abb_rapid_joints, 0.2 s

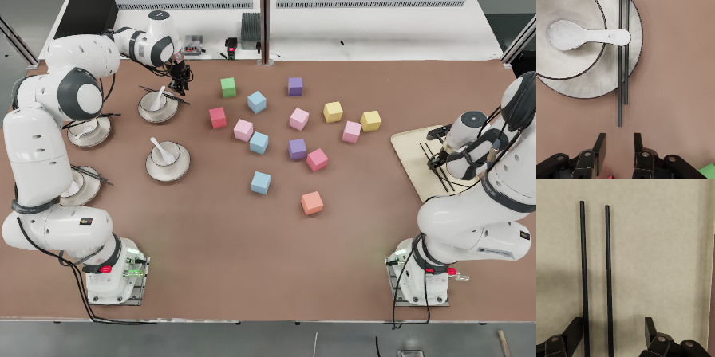R joints -20 15 -12 -151 -60 174 15, 378 -724 18, 7 -22 -97, 24 -94 23, 66. L joints 0 42 -19 -85 16 124 -92, 696 354 111, 0 0 -100, 93 -36 0, 29. Camera -242 -7 1119, 45 0 -89, 0 -100 0
T_ROB_R: MoveAbsJ [-19.7,15.3,-12.4,-151.3,-60.2,173.7,14.5], vmax, fine, tool0;
T_ROB_R: g_MoveTo 65.8;
T_ROB_L: MoveAbsJ [0.1,41.6,-19.0,-84.6,15.8,124.4,-91.9], vmax, fine, tool0;
T_ROB_L: g_MoveTo 29.1;

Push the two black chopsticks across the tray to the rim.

T_ROB_R: MoveAbsJ [-20.7,15.6,-12.0,-150.9,-59.5,173.7,13.2], vmax, fine, tool0;
T_ROB_R: g_MoveTo 66.2;
T_ROB_L: g_MoveTo 29.6;
